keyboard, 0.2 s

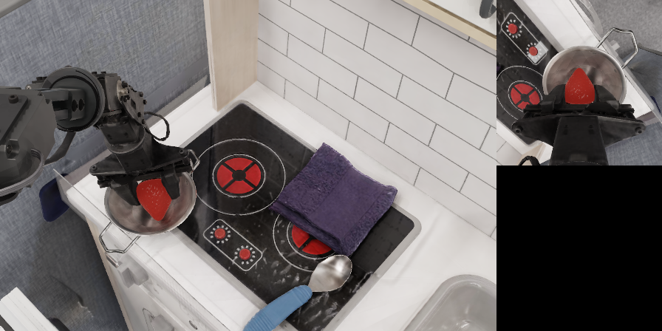R -103 571 386, 16 99 3, -98 17 -11, 37. Camera 606, 0 81 59, 100 0 0

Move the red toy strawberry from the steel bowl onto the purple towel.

> d4 r22 s3 k1 j2 x12
